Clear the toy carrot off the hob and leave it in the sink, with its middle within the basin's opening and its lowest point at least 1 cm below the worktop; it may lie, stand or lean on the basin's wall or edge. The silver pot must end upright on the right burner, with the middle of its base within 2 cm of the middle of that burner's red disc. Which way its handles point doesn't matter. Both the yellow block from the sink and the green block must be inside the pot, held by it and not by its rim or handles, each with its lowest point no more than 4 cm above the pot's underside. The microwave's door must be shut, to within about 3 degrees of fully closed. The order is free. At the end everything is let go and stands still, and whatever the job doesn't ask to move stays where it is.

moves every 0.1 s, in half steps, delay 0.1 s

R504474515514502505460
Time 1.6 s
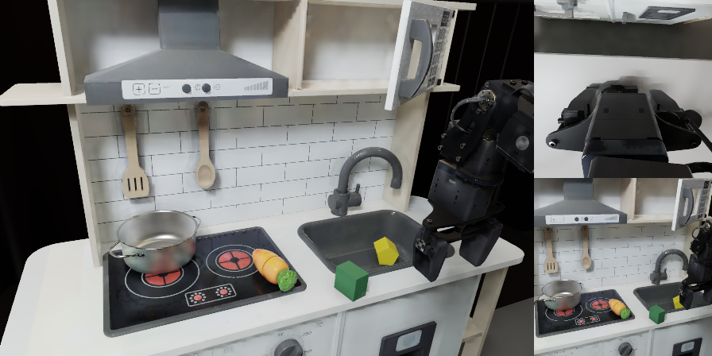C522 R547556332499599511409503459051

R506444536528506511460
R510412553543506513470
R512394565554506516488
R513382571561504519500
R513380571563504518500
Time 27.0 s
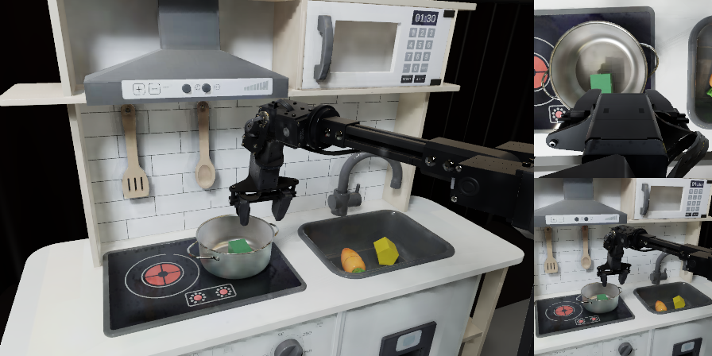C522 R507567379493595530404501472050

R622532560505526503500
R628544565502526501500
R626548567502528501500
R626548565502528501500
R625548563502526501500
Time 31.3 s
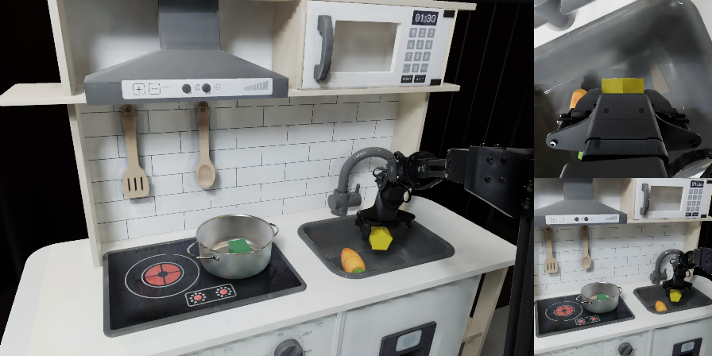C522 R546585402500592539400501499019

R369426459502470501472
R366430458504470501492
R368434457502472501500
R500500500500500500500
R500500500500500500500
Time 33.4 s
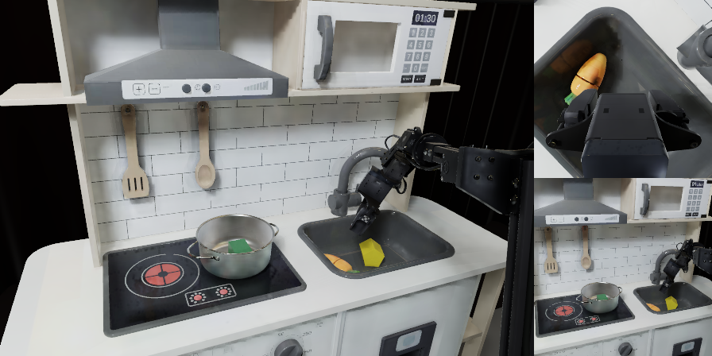C522 R547585404461592507481499402050

R525522508499456502500
R518518505499474502500
R517514508499492502500
R512510505
R505504503
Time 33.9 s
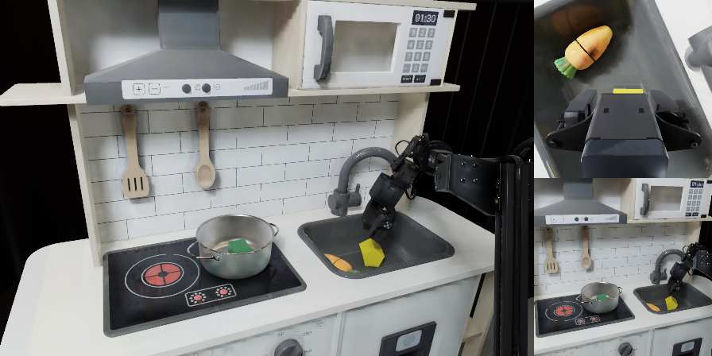C522 R551588405459591500496498400050

R500500500
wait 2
R504524501
R509548502
R509554502
R504552501
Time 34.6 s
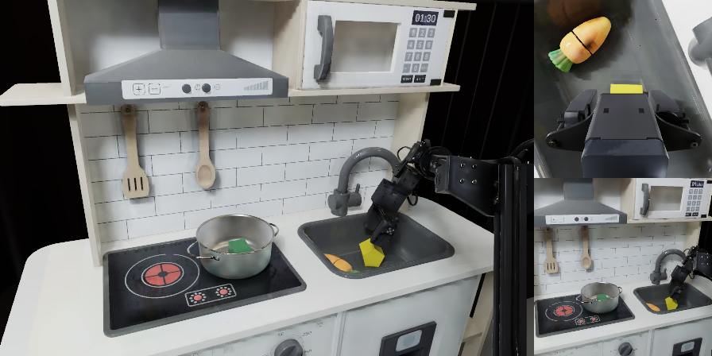C522 R552595405459591499498498400050

R501540502
R501534502502504501500
R501520502502504501460
R501508502502502499460
R503502503502502499463
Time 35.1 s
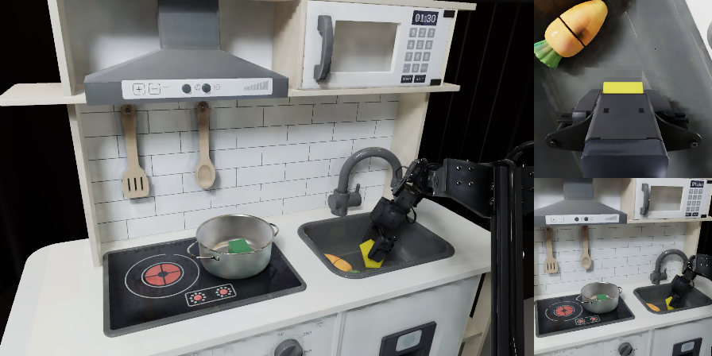C522 R552600405459591500497499400038

R501504502501500502463
R501504502501500502463
hold
hold
hold
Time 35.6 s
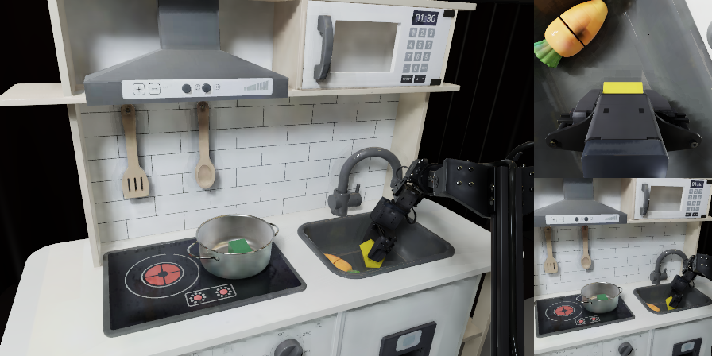C522 R552600405458591500497499400038

hold
R496462499504500499490
R491424496
R459402480502502499490
R428392466502506499490
R402402460503528497490
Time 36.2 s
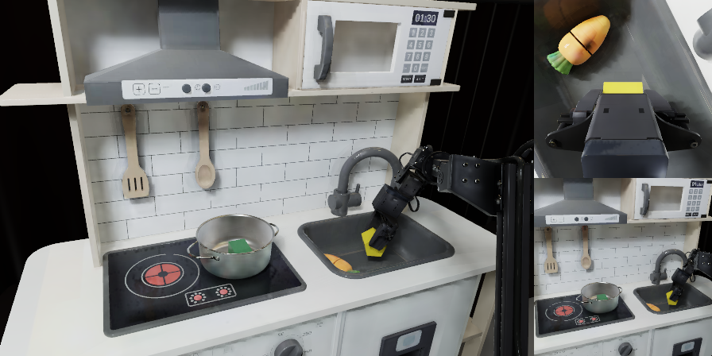C522 R546585403458591504486498401038

R376416457503546497490
R369424455506548498490
R369426455508544500490
R370424457508544500490
R368424455507544502490
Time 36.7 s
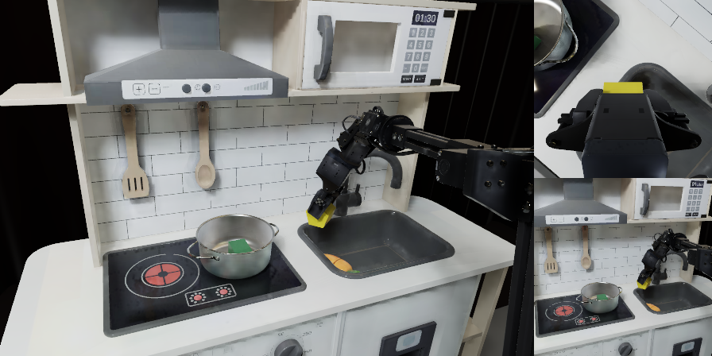C522 R515570393467592521440498420038

R374438456504544499490
R380450454499544498490
R402470458499542496490
R420486464499542496490
R443524472496526495490
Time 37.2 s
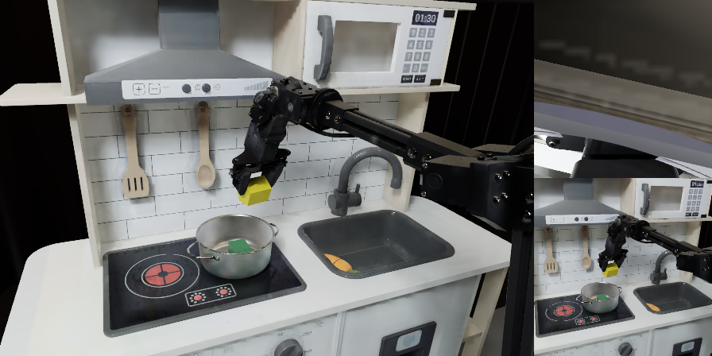C522 R493560386480591535413500450038

R455548479499508496490
R476572488
R492588492
R498576494
R501558496
